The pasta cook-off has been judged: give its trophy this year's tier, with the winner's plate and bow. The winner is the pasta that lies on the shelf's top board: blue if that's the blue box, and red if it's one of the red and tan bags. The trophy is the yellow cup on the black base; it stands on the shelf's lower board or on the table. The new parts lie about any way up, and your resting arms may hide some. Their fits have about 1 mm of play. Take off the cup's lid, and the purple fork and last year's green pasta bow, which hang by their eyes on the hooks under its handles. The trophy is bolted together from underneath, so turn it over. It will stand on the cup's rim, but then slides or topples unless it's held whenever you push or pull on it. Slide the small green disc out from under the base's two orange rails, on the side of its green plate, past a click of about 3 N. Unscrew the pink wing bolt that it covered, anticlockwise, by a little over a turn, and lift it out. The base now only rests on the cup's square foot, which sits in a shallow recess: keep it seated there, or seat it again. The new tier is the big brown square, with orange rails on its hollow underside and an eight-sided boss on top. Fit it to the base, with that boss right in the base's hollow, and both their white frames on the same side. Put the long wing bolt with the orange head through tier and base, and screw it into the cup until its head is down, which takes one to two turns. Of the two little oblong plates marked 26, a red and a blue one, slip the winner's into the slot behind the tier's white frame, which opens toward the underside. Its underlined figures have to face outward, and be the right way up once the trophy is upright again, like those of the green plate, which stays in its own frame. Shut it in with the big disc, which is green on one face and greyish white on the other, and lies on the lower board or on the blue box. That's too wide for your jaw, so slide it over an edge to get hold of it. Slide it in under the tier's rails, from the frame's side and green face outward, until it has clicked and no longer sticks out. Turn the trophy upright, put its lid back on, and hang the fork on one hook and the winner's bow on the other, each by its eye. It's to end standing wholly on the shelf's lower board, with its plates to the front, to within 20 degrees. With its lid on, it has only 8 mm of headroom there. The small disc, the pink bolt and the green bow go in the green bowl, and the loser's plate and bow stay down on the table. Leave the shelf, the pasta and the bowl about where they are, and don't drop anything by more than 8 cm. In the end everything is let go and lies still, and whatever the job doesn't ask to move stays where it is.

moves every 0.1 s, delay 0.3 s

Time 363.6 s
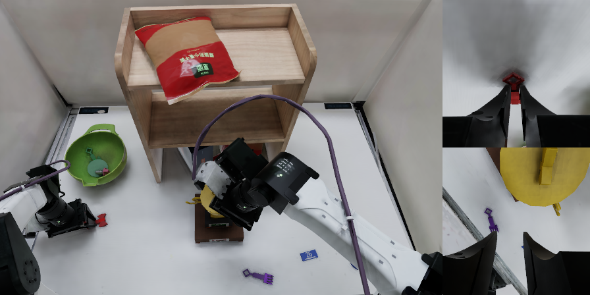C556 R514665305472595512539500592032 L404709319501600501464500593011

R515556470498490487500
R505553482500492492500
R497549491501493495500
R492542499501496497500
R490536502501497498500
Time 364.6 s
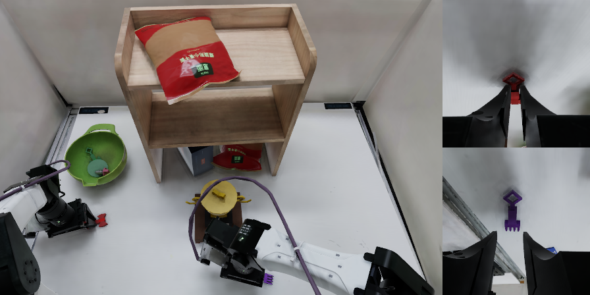C556 R524702286501600499522501597032 L404709319501600501464500593011

R501496500
R502496499
R502497499
R501497499
R501497500
R500497500
R500497500
R500498500
hold
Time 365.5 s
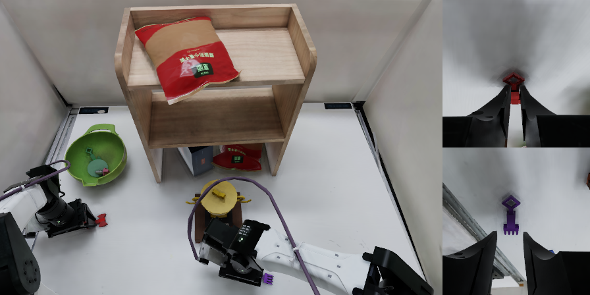C556 R523702286500600500522500597032 L404709319501600501464500593011

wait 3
R502509500499501499500 L501488500
R503518499499502498500 L501477500
R503522500 L508469497502510498490
R500523501 L514461497506519496490
R497521503 L523459495511532494490
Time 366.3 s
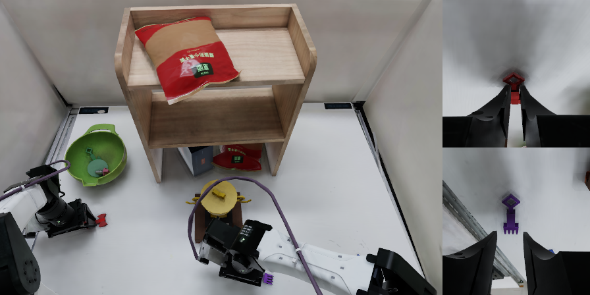C556 R524702286500600500522500597032 L405709319502600500464501593011

R496521503 L531460493513541492490
R496516503 L537464493516550490490
R496512503 L542467492517555489490
R497509503 L543469492520558489490
R498507502 L543470491522559490490
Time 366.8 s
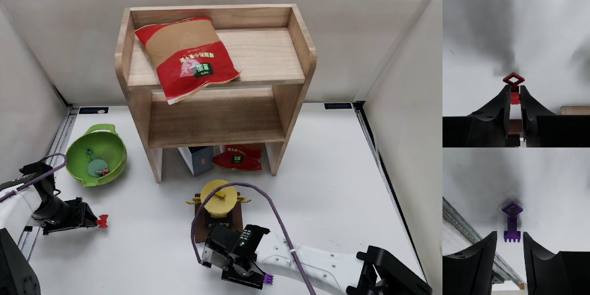C556 R525708285501600499523500597032 L411699316509599507493494600011

R499507501 L542471492524560490490
R499507501 L541472492526559490490
R499507501 L540475493527559490490
R499504501 L539475495529558491490
R499501501 L539475497532557491490
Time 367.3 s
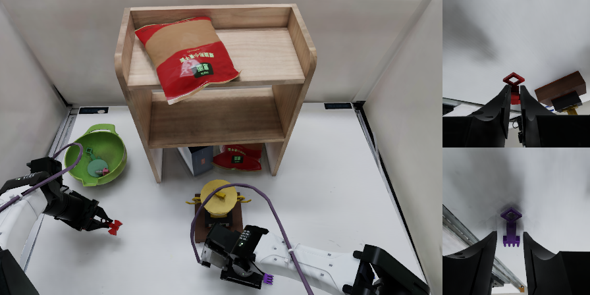C556 R524709286500600500523500597032 L425691314528595516554470579011

L539475499534556490490
L538475502536555490490
L538476505538554489490
L538476508540553489490
L539474512543552488490
